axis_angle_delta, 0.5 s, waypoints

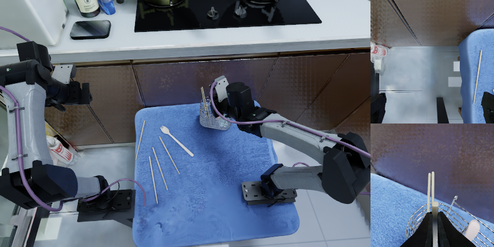R 325 -119 201, 80 39 -46, 45 -89 3, 4. L 274 357 296, 45 1 -89, 1 -100 -1, 90. Camera -186 10 840, 53 -2 -85, -6 -100 -1

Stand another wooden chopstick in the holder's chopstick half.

right position: 0.6 0.1 0.6; rotation: 0.53 -0.84 -0.13 3.8; gripper: 2.1
left position: 0.0 0.0 0.0
